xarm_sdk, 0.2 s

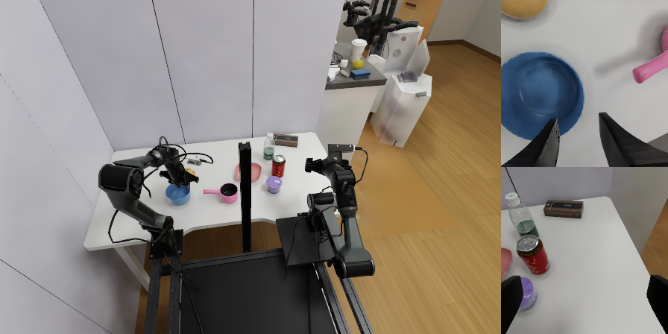R 114 -332 274, 86 -14 -50, -18 -98 -5, 106. L 214 227 124, 19 -7 -98, -37 -93 0, 37. Camera -554 60 963, 70 -11 -70, -16 -99 0
right.set_servo_cartesian([113.7, -332.1, 274.0, -174.5, -60.1, -15.4])
right.set_gripper_position(846)
left.set_servo_cartesian([214.5, 226.9, 124.4, -179.8, -11.7, -21.7])
left.set_gripper_position(292)

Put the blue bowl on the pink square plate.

left.set_servo_cartesian([215.2, 224.7, 124.5, -180.0, -11.8, -21.7])
left.set_gripper_position(291)
